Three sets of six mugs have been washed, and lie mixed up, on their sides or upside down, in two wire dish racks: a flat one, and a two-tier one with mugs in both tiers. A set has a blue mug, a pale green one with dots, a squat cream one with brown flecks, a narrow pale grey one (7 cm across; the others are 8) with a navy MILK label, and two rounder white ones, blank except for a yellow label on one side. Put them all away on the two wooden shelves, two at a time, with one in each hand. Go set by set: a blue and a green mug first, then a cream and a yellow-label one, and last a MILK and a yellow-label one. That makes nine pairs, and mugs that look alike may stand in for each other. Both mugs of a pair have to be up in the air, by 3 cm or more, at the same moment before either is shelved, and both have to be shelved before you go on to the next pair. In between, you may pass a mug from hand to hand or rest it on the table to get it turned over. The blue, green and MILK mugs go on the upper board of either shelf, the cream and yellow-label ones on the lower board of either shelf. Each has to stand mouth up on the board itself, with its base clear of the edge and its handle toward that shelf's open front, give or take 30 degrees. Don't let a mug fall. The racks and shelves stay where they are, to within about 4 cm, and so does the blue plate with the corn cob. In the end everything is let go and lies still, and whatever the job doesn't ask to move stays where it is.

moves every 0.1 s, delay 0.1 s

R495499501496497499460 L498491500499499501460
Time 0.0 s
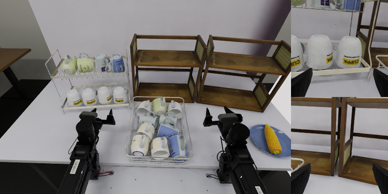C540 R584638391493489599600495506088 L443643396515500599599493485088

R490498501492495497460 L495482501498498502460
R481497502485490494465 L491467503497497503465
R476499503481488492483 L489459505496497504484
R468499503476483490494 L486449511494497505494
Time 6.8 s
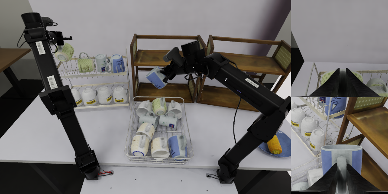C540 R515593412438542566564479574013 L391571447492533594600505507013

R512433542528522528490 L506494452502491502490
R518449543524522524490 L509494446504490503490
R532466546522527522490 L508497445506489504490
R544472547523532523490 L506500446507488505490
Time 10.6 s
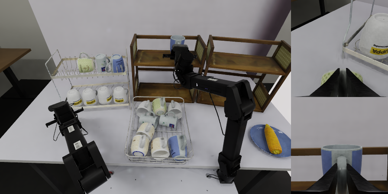C540 R541586459505473596600503496013 L389647395444539574580502560013

R500506502 L499502499500500500514
R500505502 L500503499499500500511
R500505502 L502507498497500498500
R500505501 L501508498497500498500
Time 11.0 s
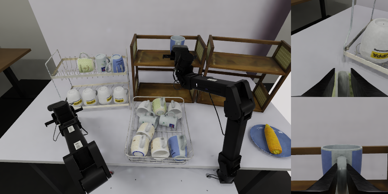C540 R541587460505472596600503496013 L388646396443536574580502560026

R499505501 L501505498
R499504501 L500502499
R500502501500499499522
R500501500500499499522
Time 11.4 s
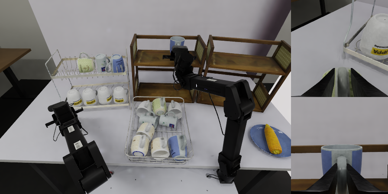C540 R541588460504472596600503496015 L389647395444539573580502560026

R500503501499500499516
R500511503496501498500
R500511503496501498500
R500508502497501499500
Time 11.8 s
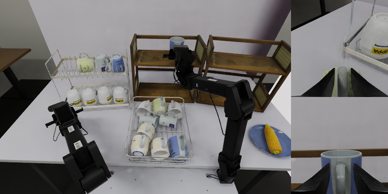C540 R541586459503471596600503497033 L389648395444539573580502560026

R500505502
R500503501 L500500500496500497500
L500501501492500494500
L500503500489500491500
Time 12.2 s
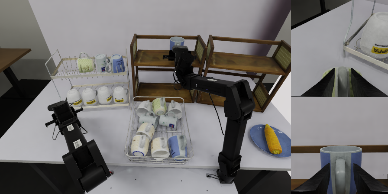C540 R541588460504473596600502496033 L389647395445543572580502560026

L501505499486500489500
L501505499484500487500
L502506498482500486500
L503507497481499484500
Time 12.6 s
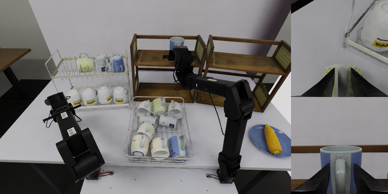C540 R541588460504473596600502496033 L388648396452562562580502560026

L503507496481499484500
L504506496480499484500
L504505496480500484500
L504506496481500484500
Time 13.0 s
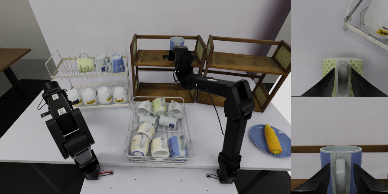C540 R541588460504473596600502496033 L388649396466583544580501560026

L505506495481499484500
L505505495482499485500
L505504495484500486500
L505503495486500488500
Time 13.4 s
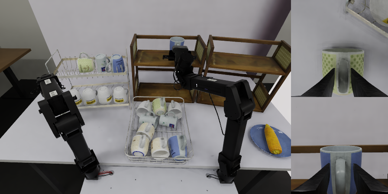C540 R541588460504473596600502496033 L388650396482596522580501560026

L505502495488500489500
L505502496492500493500
L504502497496500497500
L503501498498500499474
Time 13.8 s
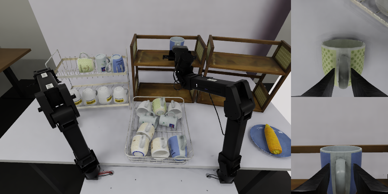C540 R541588460504473596600502496033 L388650395492599510580500560026

L502501499499500499474
L502501499499500499487
L502501499499500499487
L502501499499500499487
L502501499
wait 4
R499503490 L500490499
R499507480 L500479498
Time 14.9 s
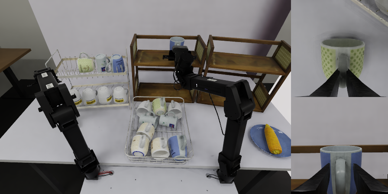C540 R541588459504473596600502497033 L389650395493599509580501560013

R500508469501500500505 L501467501502501502490
R503508464501501500505 L502461503504502504490
R491510464497498493500 L515451507507509510490
R478514466494496485500 L527441509511515515490
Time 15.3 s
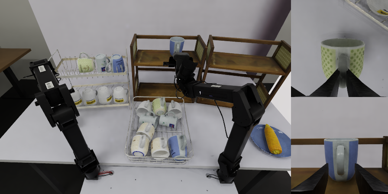C540 R541592447503474596600501497038 L391638395491599510582501558013

R461514462491490473500 L535436508516518519490
R452513458489487464500 L536437505519519521490
R450510453490484460500 L534436501522519523490
R453513452492482458500 L533434500525518522490
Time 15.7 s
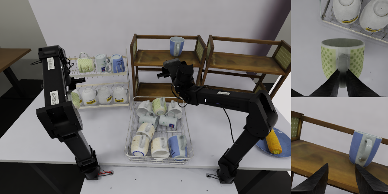C540 R526596431483488598594468512038 L406616397476591534592510537013

R460515450494480458500 L531433509529516519490
R465517449496479459500 L528433519532515516490
R471520447498478460500 L530437535533514511490
R475522445499477461500 L533439546533512508490
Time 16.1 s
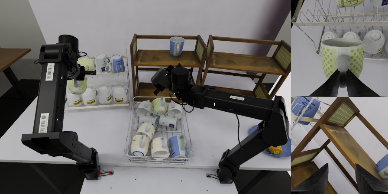C540 R511601412457512590559429537038 L421594399473569567596520518013

R482524444500475462500 L538445552531511504490
R487525444501474462500 L540449553530509501490
R494527444502473463500 L543448548529508498490
R499529444503472464500 L545444543530507496490
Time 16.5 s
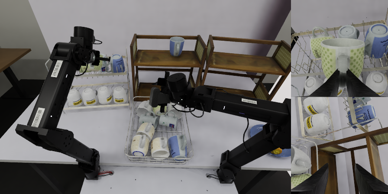C540 R504610390443538573504413549038 L438580417485544588598520507013

R506530445503472465500 L548442536530507493490
R510530446503471466500 L550440532531506491490
R517532449502470466500 L554443527529506489490
R521533450501470466500 L557448524527505488490
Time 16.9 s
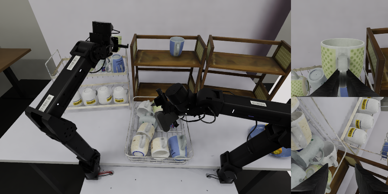C540 R506621369443563553449422537038 L460566432499518598599512499013

R528534453501470466500 L560464520523504488490
R532535455500470466500 L561477519520503489490
R532530464499474471500 L558496518515501491490
R530526471498479475500 L555510517512500492490
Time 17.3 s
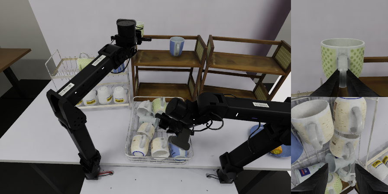C540 R516633352459584535412453510038 L487561441508498600600503492013

R519515484498488486500 L548523514508498495490
R508507493498495494500 L543529512506497496490
R502501498 L531525507505496497490
R501501498 L522519504505496497490
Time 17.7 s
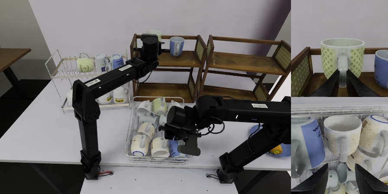C540 R522638347469591529405469498038 L506575446509495599600502491013

R501501498 L507501500505496495490
R500500498 L498489499505498495490
L494484498505498495490
L495484499505499495490
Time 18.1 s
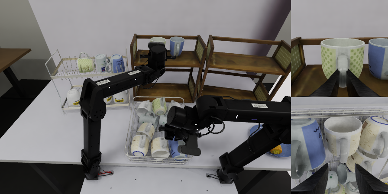C540 R522638347470591528405469498038 L513584447506495600600504494013

L495485498505499496490
L495485498505499496490
L496488499503499497490
L497493499
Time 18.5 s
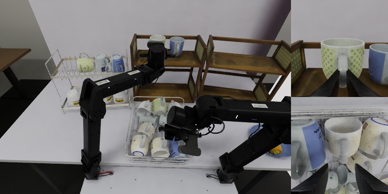C540 R522639347470591527405469498038 L512581447506492600600501495013

L499497500
hold
hold
hold
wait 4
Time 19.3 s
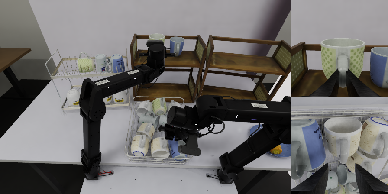C540 R522638347470591527405469498038 L512580447505491599600500495013

L501509514
L502518527500501500490
L503522533
L505520530
L505512520
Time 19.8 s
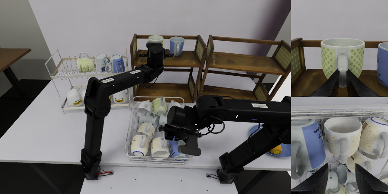C540 R522638347470591527405469498038 L511586457504492600600501496013

L504509514
L503509509
L503510507
L503510504
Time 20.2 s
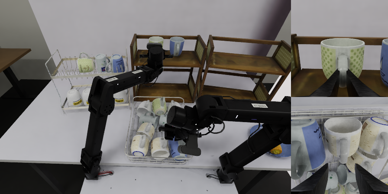C540 R522638347470591527405469498038 L512589462505491599600500495013

L503512502
L503510501
L503507501
L503505501500502500522
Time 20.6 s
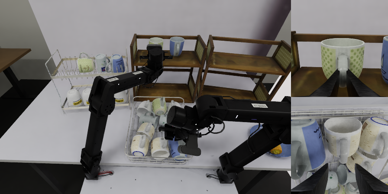C540 R522638347470591527405469498038 L512591462505491599600500495013

L503505501499502501522
L502507501498501501516
L501511501497500502500
L501509501
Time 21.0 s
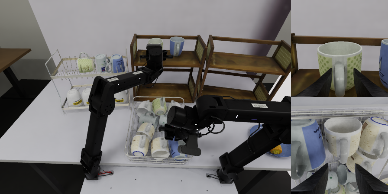C540 R522638347470591527405469498038 L512590462506489599600499494033

L501506501
L500504501
L500503501
L500502500
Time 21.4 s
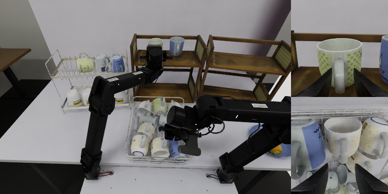C540 R522638347470591527405469498038 L513591462506490599600500494033

hold
hold
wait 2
L500501490
L500502480
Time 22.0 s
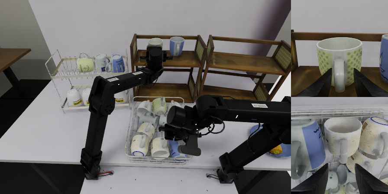C540 R522638347470591527405469498038 L512593462506491599600501494033

L497499468
L494496461
L504495462501503510500
L516494466499507521500
